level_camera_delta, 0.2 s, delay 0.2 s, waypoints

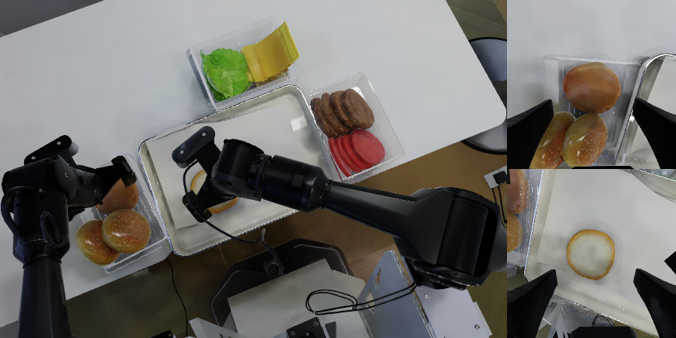R -63 663 88, -20 98 5, 74 12 66, 100. L -283 674 79, -4 100 7, 85 0 53, 100. Camera 756, 0 98 17, 100 0 0

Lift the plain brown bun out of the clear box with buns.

R493517499499499496500 L500500499500501500500
